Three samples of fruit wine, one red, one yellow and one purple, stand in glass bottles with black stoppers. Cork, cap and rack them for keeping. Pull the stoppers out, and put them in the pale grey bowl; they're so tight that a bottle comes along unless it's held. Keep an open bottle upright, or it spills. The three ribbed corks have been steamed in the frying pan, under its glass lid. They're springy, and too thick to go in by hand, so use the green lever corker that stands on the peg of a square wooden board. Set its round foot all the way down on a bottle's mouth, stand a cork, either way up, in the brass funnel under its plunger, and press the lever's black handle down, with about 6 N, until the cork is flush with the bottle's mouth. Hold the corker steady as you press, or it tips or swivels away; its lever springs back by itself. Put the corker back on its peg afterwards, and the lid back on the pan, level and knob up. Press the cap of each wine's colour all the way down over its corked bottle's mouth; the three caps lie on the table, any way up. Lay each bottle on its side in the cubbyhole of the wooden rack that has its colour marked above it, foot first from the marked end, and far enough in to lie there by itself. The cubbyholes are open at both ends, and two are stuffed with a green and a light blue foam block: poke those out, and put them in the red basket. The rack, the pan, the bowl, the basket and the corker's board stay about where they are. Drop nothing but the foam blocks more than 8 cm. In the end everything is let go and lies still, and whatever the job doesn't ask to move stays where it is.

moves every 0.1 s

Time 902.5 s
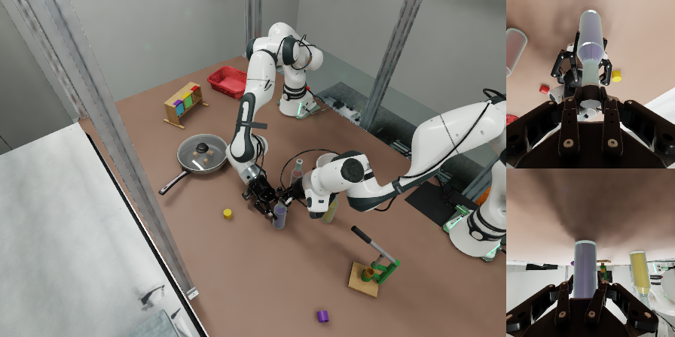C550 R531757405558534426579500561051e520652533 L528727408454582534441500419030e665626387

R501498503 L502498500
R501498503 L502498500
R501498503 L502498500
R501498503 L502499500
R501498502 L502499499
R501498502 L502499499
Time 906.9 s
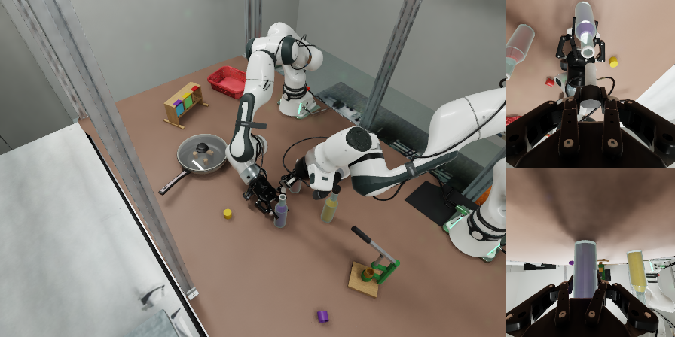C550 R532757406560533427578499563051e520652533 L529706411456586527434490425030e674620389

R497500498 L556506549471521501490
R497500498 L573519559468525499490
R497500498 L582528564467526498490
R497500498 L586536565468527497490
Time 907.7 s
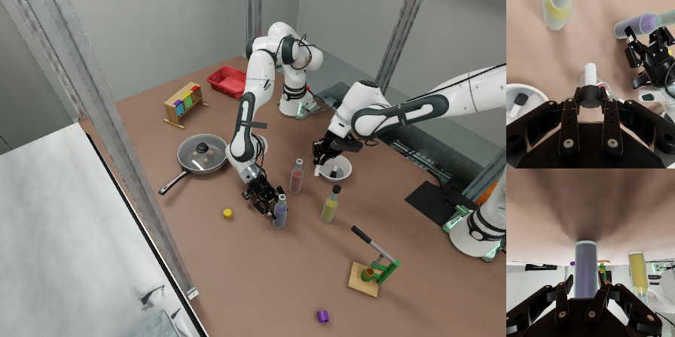C550 R531758405558535426579500562065e520651534 L570725449469594485407467485030e684616403

R501499499500500500529 L577546563473526488490
R502499499499499500517 L570547562475525487490
R502499499499499500505 L563547561476524486490
R502499499 L552541555479521486490
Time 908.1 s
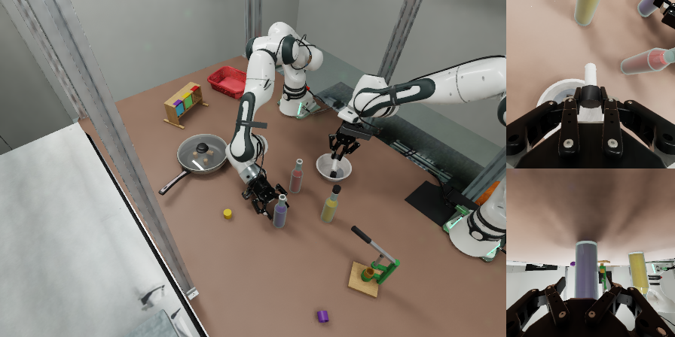C550 R531758405558535426579500562088e520651534 L592738466475591466403479515030e683620413

L543537550481520486490
L531534539485516488490
L522531530489513490490
L513532520493510492490
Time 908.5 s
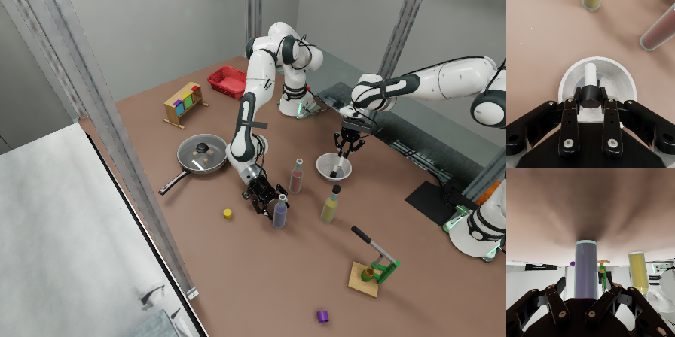C550 R531757405558535426578500562088e520651533 L603747477478587455405491530030e679627424

L508532512496507494490
L505531507498506495490
L504530506499505496490
L504526507500504497490
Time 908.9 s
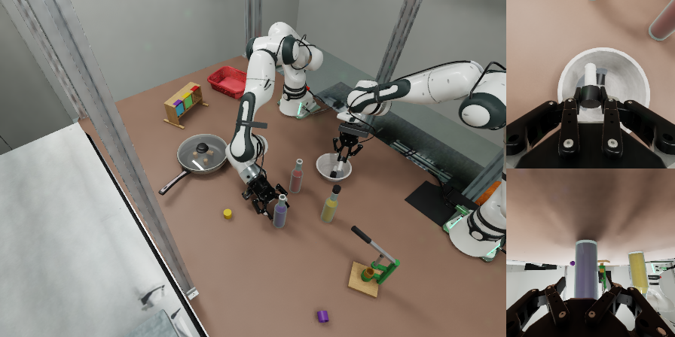C550 R531757405559534427578500562088e520651533 L603756478480586453405495532030e675632427

L503523508501504498490
R498499503 L503518508502503498490
R495498506 L503513507502503499490
R489494514 L502509507502502499514
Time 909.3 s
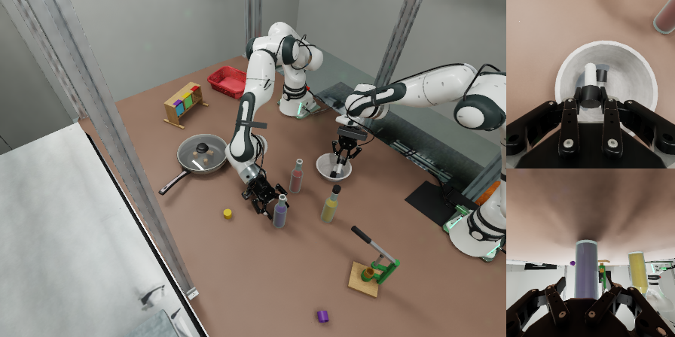C550 R531757405559534427578501563088e520651534 L604760478480586453406496533030e674634429

R484490521 L502506506502502499510
R479482530 L502501506502502499510
R476476538 L503497506502502499500
R481463538502501500476 L503486506502502499500
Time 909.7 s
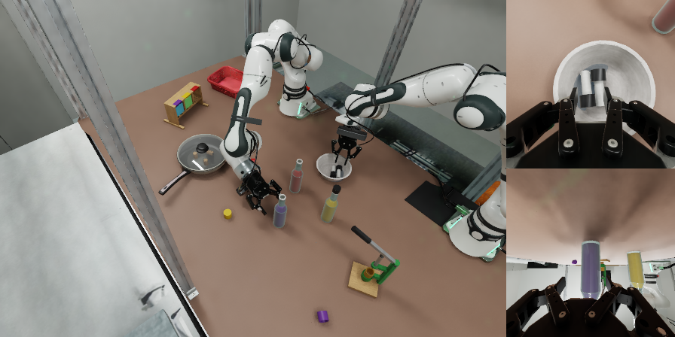C550 R524754410558534426578501563087e519648537 L603760479479586453406496533040e674633428

R487453535503501501476 L504476504502502499500
R501434527506500502478 L506466502507500499500
R512420521508500503493 L508459499511498499500
R528407516510500504500 L510454489522492499540
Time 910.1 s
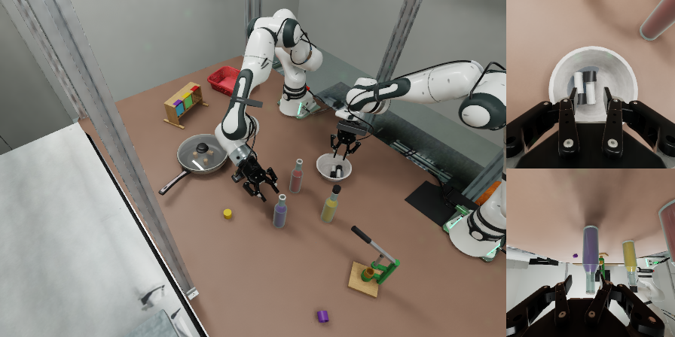C550 R522736415559537428577502564064e523636545 L600751480478587457405491530041e676630425

R538402514512502506500 L512453480532487500540
R556412515514502509500 L511447461539479500540
R570423517515503511500 L511439444541473500533
R583450521515503511500 L510433426537469499520
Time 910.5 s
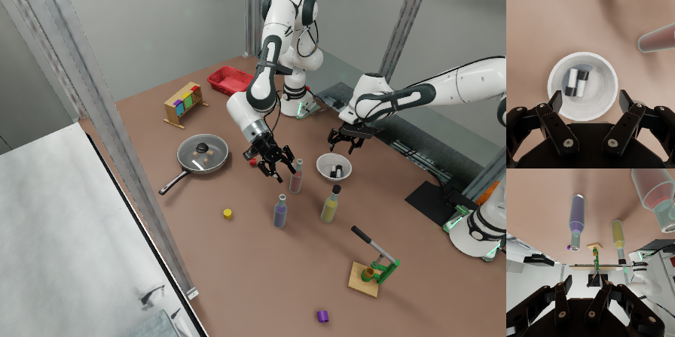C550 R538708415556549433576501565064e538620556 L596736472484598486401484502085e686617409

R589473523515504511500 L508430416532468499507
R583503525513504509500 L505437409527468499500
R575523525511503508500 L502445408524469500500
R556538520508503505500 L498464408525472503500
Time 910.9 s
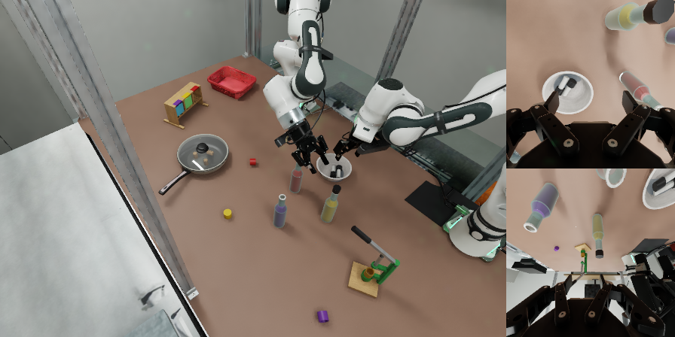C550 R566704420551560439576501565064e550614564 L593717444486599508408490463089e704609393

R540545515506503504500 L496479409526475505500
R524542506504504502500 L496502417527480508500
R516537497502504500500 L497518425527483510500
R510528491501504499500 L500533443525489511500
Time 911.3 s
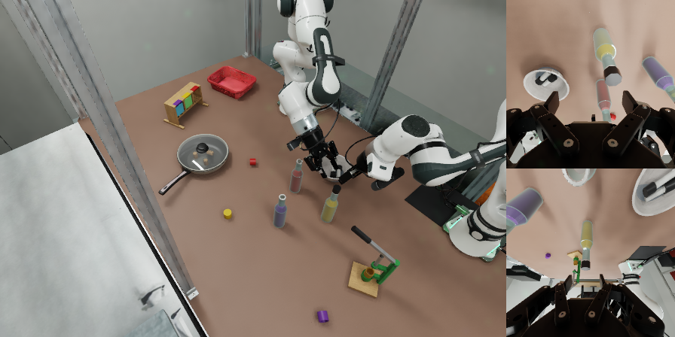C550 R575715424549565442576501565064e552615561 L588715417476592530419498442089e712608386

R507521489500504499500 L502542457522493512500
R503511488499504498500 L503545473517497512500
R502504489498504498500 L501548483514498512500
R501501491498504499500 L499549489510499511500
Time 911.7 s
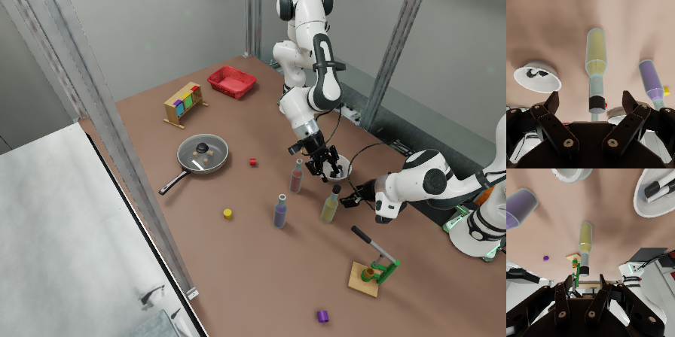C550 R576719422549566443576500565064e551617558 L589726408465580548421502438089e708608383

R500500492498504499500 L498549491508499510500
R500501493498503499500 L497547493506499508500
R500501494499503499500 L497545496505499507500
R500502495499503499500 L494538501504500505500
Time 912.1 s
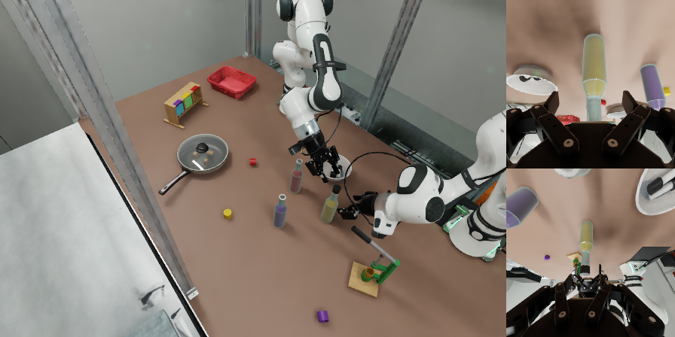C550 R576719422548565441577501563064e551617558 L588739407459573554421502438089e698610386

R500502496 L491534504503500505500
R500501497 L490527504501499503500
L491522503
L494515501
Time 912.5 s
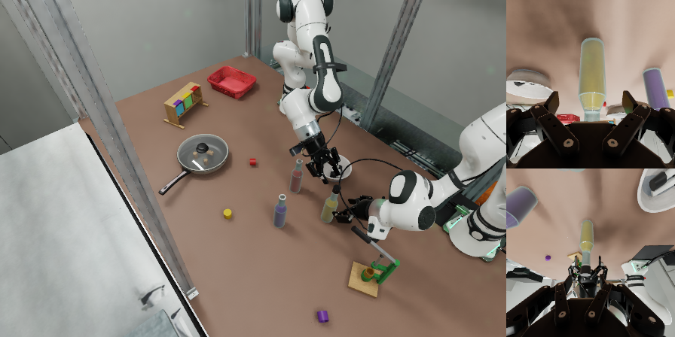C550 R577719421547564440578500562064e551618557 L586746409458571556421502438089e690612389

L498509501
L501506501
L502505501
L503505500
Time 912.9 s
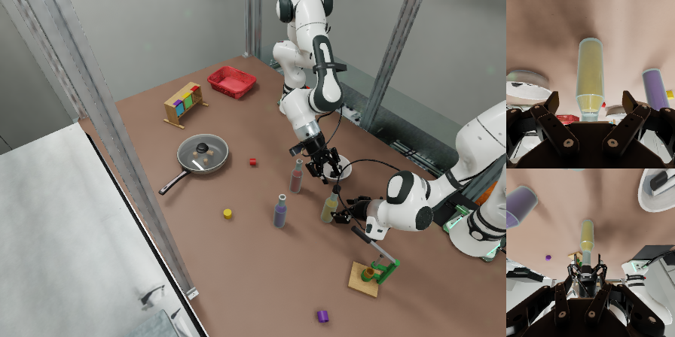C550 R577719420547564440578500562064e551618557 L584746409457571556421501438089e688613390

L503505500
L504505500
L505505500
L505504500
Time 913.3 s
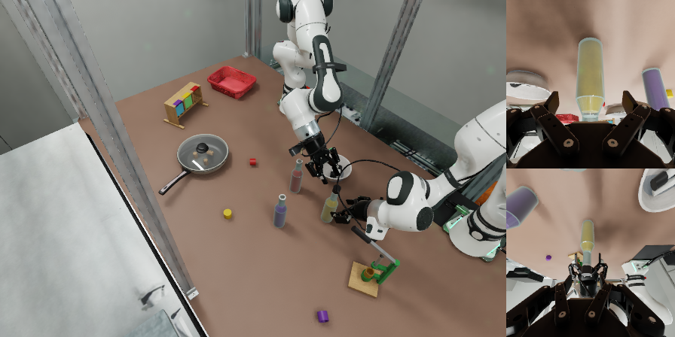C550 R576719420547564440578500562064e551618557 L585747409456570556422500438089e688613390

L504502499
L502501499
hold
hold
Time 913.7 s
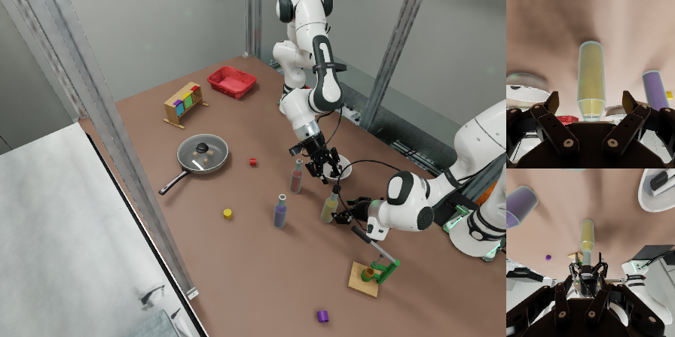C550 R576719420547564440578500562064e551618557 L585748409456571555422500438089e688613390

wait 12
R502502499 L498501502
R503505497 L496504505
R507511492 L491511511
R510516486 L486518515
R512521482 L483525517
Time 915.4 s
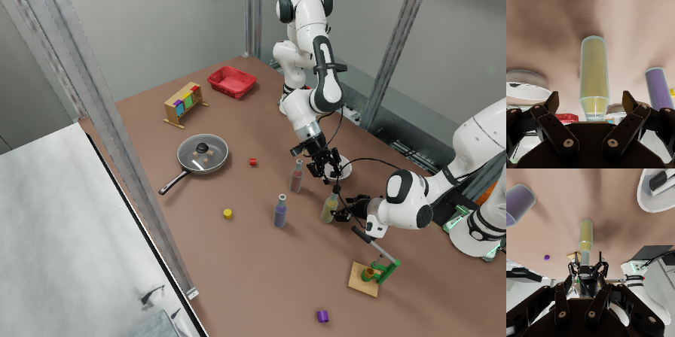C550 R578720421548564441578500563064e551618556 L584748413455570556422500437089e687614391

R513524476 L479531516
R510521475 L480530511
R508518476 L482527507
R505513480 L486521502
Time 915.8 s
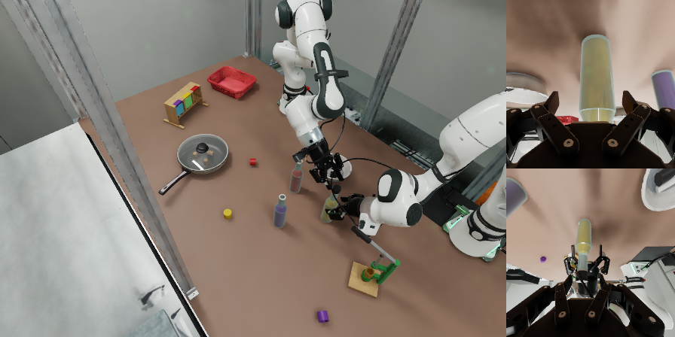C550 R581725418549564441577499564064e550621552 L581754417456570556422500437089e681616394

R503508483 L489515500
R502505486 L491510499
R501504487 L493508499
R501505488 L493508499
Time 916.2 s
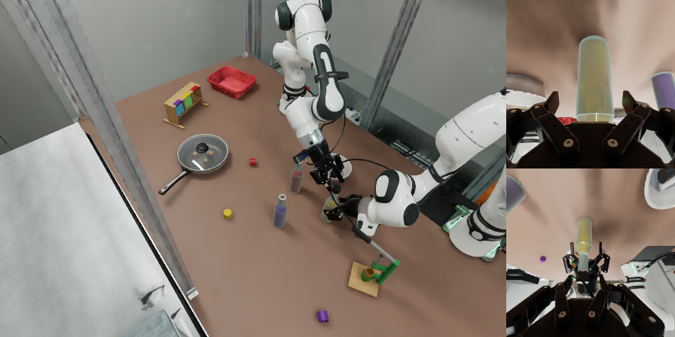C550 R581725417549564441577499563064e550622550 L580755417456571555422500437089e679617395

R501505488 L494508499
R502506490500501501460 L496507499500501500460
R501505492500501500460 L497505499500501500460
R500504495500500500460 L499502500501500500460
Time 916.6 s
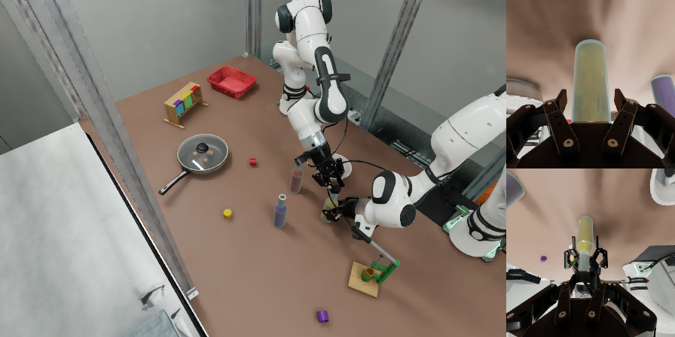C550 R582726414548564440578500563040e550623548 L579758417456571555422500438062e677619396

R498502497500500500460 L500499500501500500460
R497499500500500500468 L501497500501500501460
R498499501500500500472 L501497500501500501460
R498499501500500500472 L501497500501500501460
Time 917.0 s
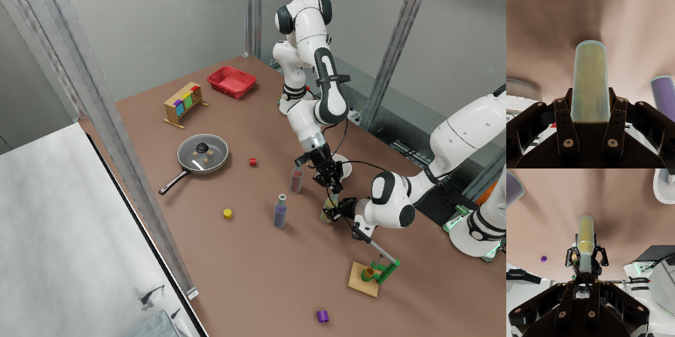C550 R582727414548564440578500562029e550623548 L579758417456571555422500438051e677619396

R498499501500500500472 L501497500501500501460
R498499502 L501497500
R499499502 L501497500
R499499502 L502497500
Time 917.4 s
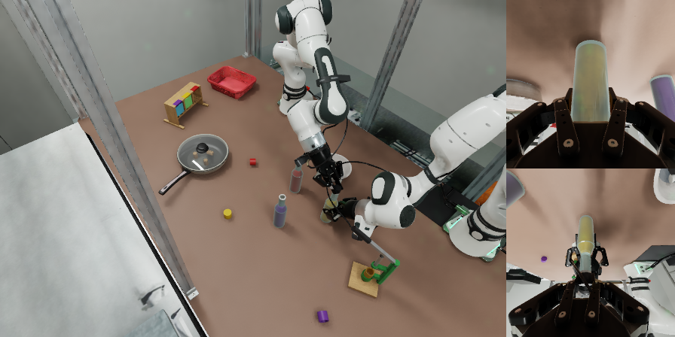C550 R582727413548564440578500562029e550623548 L579758417456571555422499438051e677619396

R499499502 L502497500
R499499502 L502497500
R499499502 L502497500
R499499502 L502497500
R499499502 L502497500
R499499502 L502497500
R499499502 L502497500
R499497502 L501498500
R499494502 L501500500
R499487502 L501503500
R499481502 L502507500
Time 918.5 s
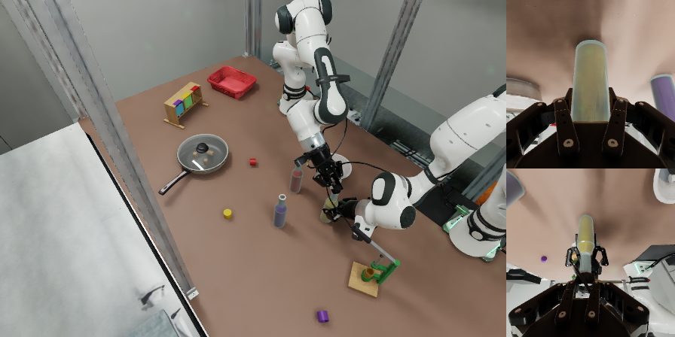C550 R582726413548564440578500562029e550623548 L578757417455570555422499437051e676619396

R499474502 L502511500
R499468502 L503515500
R500461502 L504518500
R501453501 L505521499498501497490
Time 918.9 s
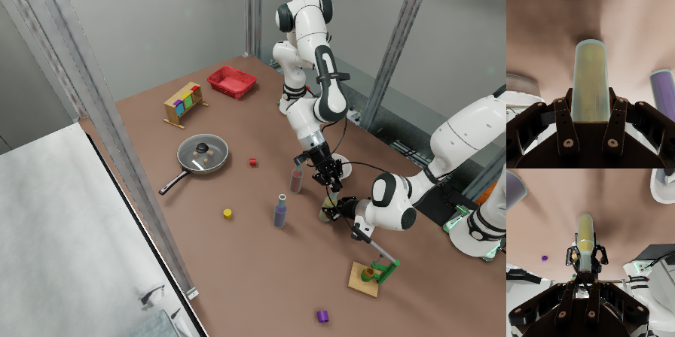C550 R581724414548565441578499562029e551622550 L577756417453567557422499437051e677619395

R502444501 L507523497497501496490
R503436500 L507525496496501496490
R503441501 L507525497496501496490
R503453502 L506523498496501496490
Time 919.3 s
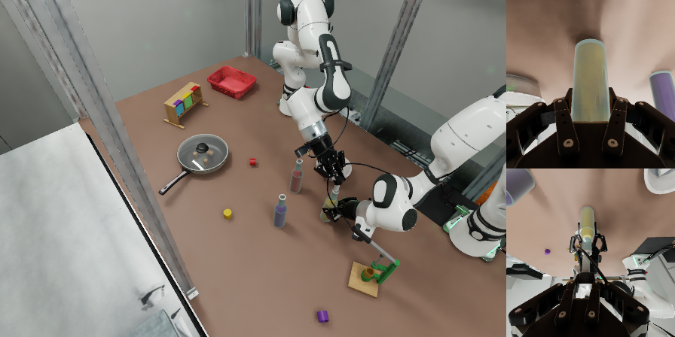C550 R581710413548563439579500562029e552619555 L578757417453568557422500437051e677619395

R503471504 L504522499496501496490
R506490506 L500517500497501497490
R507503506504498501490 L500517500497501497490
R508507506504498501490 L500517500497501497490
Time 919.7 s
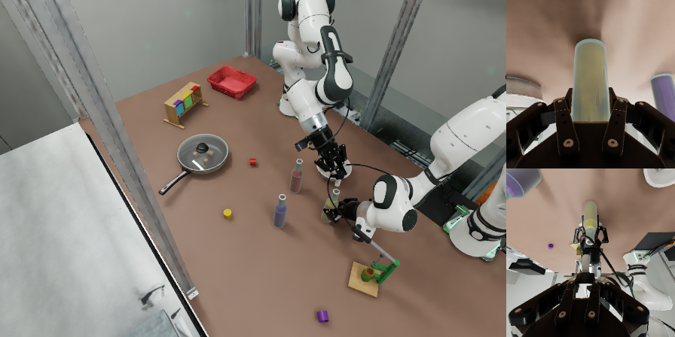C550 R580704412548562438579502562029e553617558 L579758417454568557422500437051e676619395

R507507506504499501490 L500517500497501497490
R508505505504499501490 L500516500497501497490
R507504504503499500490 L500516500497501497490
R505502502 L500517500497501497490
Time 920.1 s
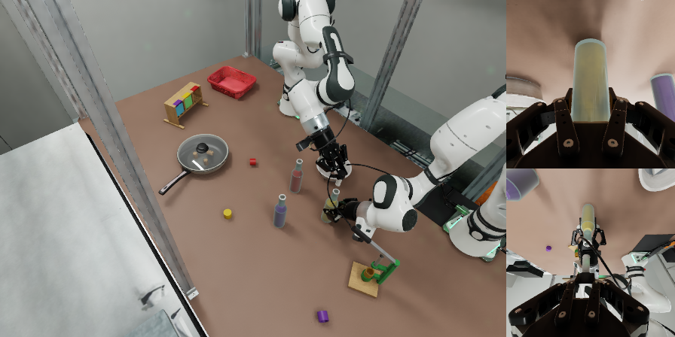C550 R581705414548564440578500562029e553617558 L579758417454568557422500437051e676619395

R502501501 L500517500497501497490
L500516499497501497490
L500517499497501497490
L500517499497501497490
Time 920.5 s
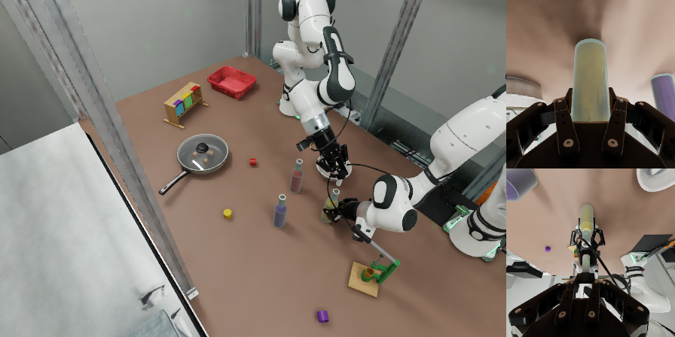C550 R582705414548564440578500563029e553617558 L579758417454568557422500437051e676619395

R500498501499499503490 L500514500497501497490
R501496503499497505490 L500512499497501497490
R503495512497491513490 L500507499497501497490
R507493521494486521490 L500503499497501497490
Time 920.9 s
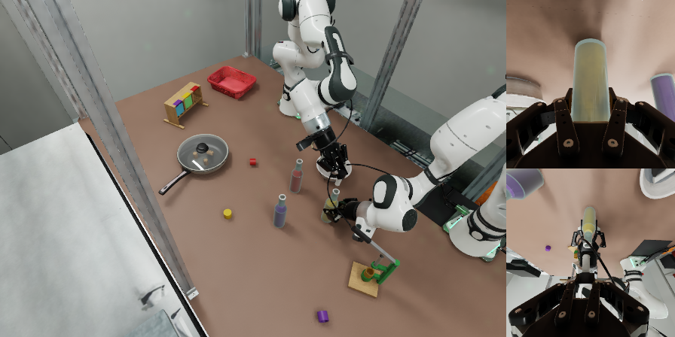C550 R582706415546567442574506567029e554616559 L579758417454568557422500437051e676619395

R512497540492476532490 L500501499497501497490
R516501556490468542490 L500499499497500497490
R517512574489459549490 L501499499497500497490
R517522586489453552490 L501499499498500497490
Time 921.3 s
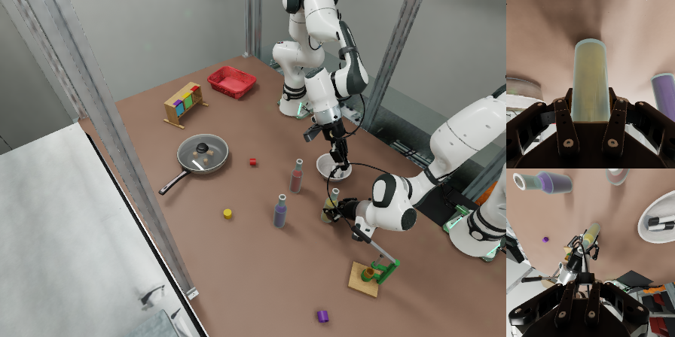C550 R587709429535580451539535585029e558613568 L579758417455569557422499438051e676619395

R514533594491448552490 L501499499498500498490
R511541597494446551490 L501499498
R507547595497444548490 L501499498498500498538
R505551591500442545490 L501499498498500498538
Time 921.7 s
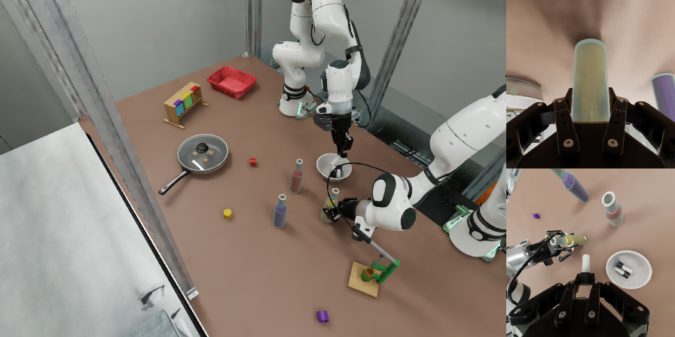C550 R592723457514592464469539587029e563609581 L579758417455569556421499438056e676619396

R503551581503443540490 L501499498498500498538
R501551573506444537490 L500497500500499499528
R500546556507451530490 L499496502501499500515
R498542543508458525490 L498495502
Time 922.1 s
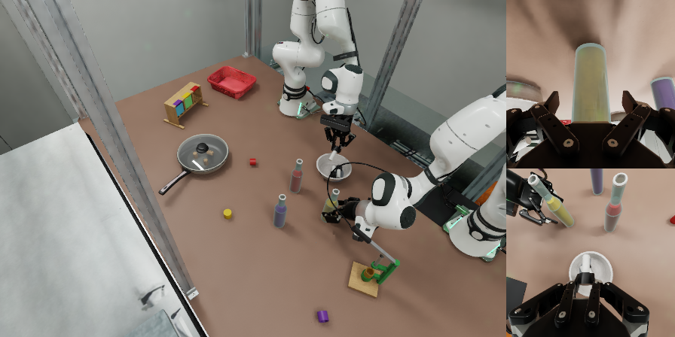C550 R593740480495596473419512558029e566608586 L579759416456571555422500438088e676619396

R497535525507468518490 L500492500
R499533513506476512490 L502490497
R502533503504485506490 L507483491
R504534497503491502490 L513477485
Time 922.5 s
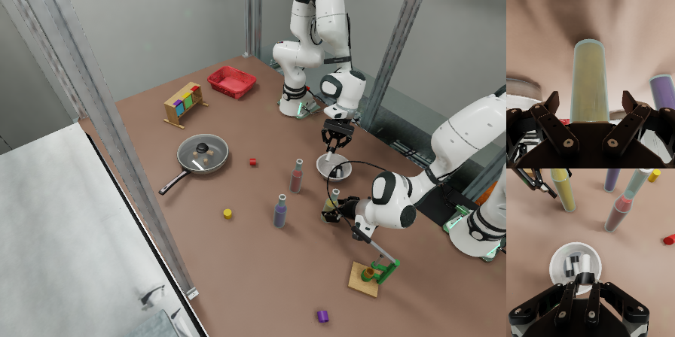C550 R590750487485596476408495538029e565609581 L579757416456571555422499438088e678618395

R508533494502495499490 L520468478
R512531491501497496490 L525461473501500500500
R514525489500498495490 L525453474500500499472
R514521489500499495490 L523447478500501499472
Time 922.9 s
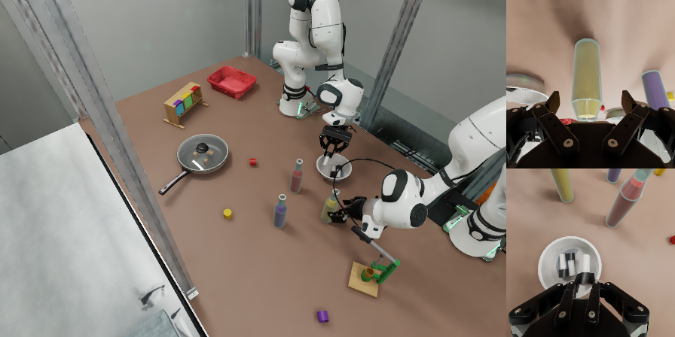C550 R589759488484596477407493535029e562611572 L583747409458573554421500438078e687614390

R512514488500499495490 L519441484498501498474
R512509489500499496490 L516438488497501497491
R512504489499499496514 L513435489496502496500
R512501490499499496512 L512433489495502495500
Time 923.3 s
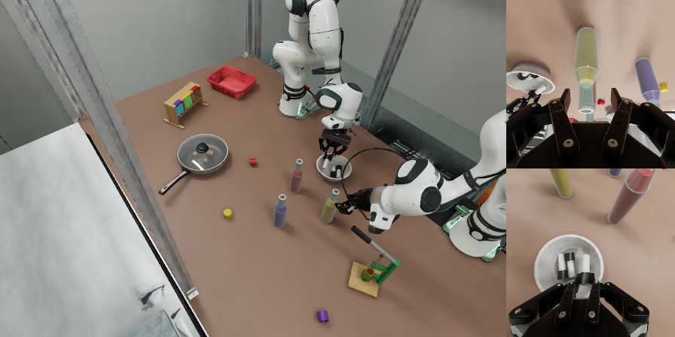C550 R590762487485596478407493536032e560613567 L584729406462578550420499440061e703609385

R511495491499498496512 L512429484493503494500
R511491491499498497506 L514426482492504492500
R510480492499499497500 L514421471491505491500
R509470493499499497500 L514419461489506490500
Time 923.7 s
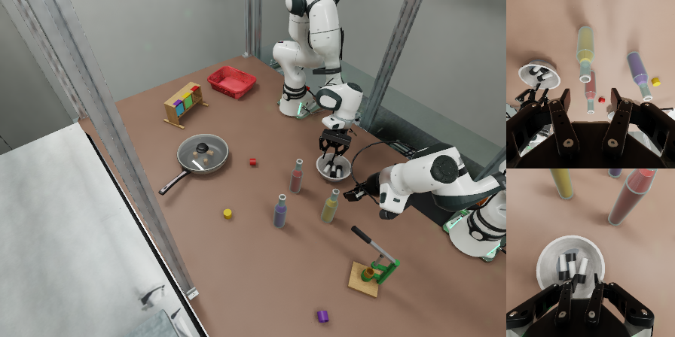C550 R590761486486597479407494537041e560612568 L587706400469585542418499443061e718608381

R500462494500500496500 L517427445488507490500
R490458496500502497500 L519437433487508489500
R467464502501507496540 L524462422489509490500
R450472507502512495540 L528483415492509492500
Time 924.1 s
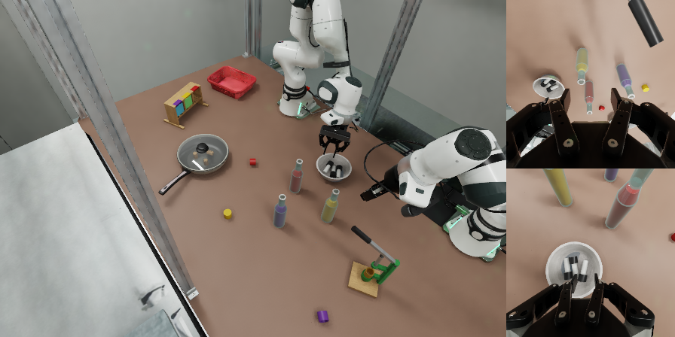C550 R587752485490598482409498542048e563610577 L592686380478592532414498449061e724608381

R429480510503518493540 L534511414497510495500
R415485511504522492530 L538532415502510497500
R407487511505525492518 L541552423508510500500
R404488510504527492506 L542567430512509502500
